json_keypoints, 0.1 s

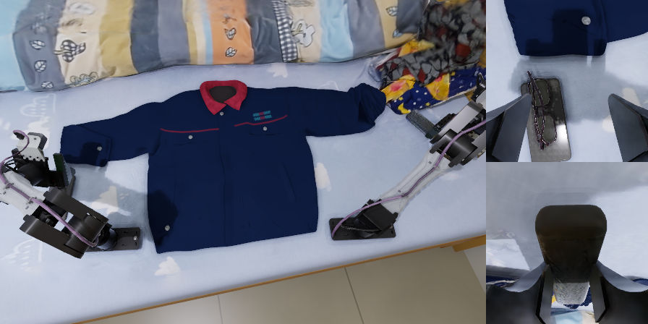R 312 -710 63, -2 2 -100, -56 83 3, 36. L 197 537 137, 78 -12 -62, -17 -99 -2, 86. Camera -209 -18 964, 44 -2 -90, -4 -100 0
{"right": {"points": [313.8, -712.7, 183.4, 327.6, -733.2, 62.7, 296.1, -686.6, 64.3]}, "left": {"points": [104.0, 550.7, 211.1, 188.4, 484.4, 135.7, 206.1, 589.0, 138.2]}}

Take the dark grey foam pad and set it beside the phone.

{"right": {"points": [310.8, -666.3, 230.1, 316.2, -672.5, 110.0, 303.2, -657.3, 110.3]}, "left": {"points": [136.6, 506.9, 218.4, 216.0, 436.0, 141.3, 236.8, 541.0, 140.6]}}
